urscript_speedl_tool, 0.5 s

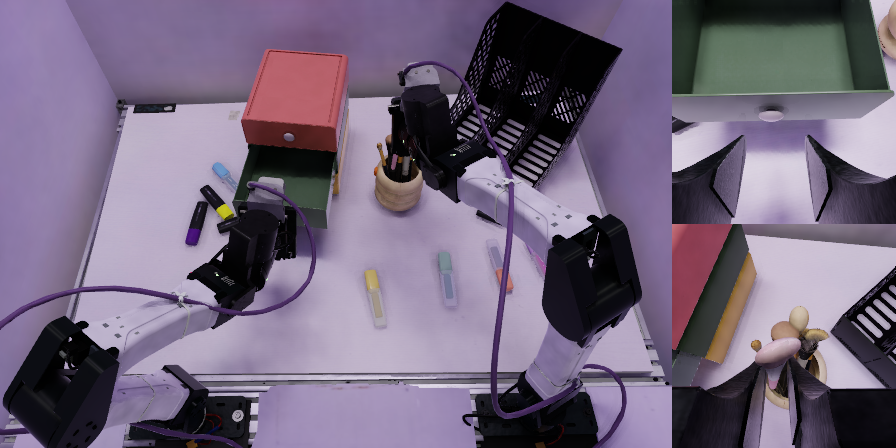R 101 722 658, -17 40 90, 98 5 17, 16. L -132 812 504, 14 38 91, 99 0 -15, 48. Camera 942, -2 85 53, 100 3 0

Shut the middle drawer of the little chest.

speedl(in_tool([-0.120, -0.010, 0.042, -0.01, -0.01, 0.02]), a=5) # right
rq_move(255) # right
speedl(in_tool([0.043, -0.004, 0.126, -0.01, 0.00, 0.01]), a=5) # left
rq_move(106) # left
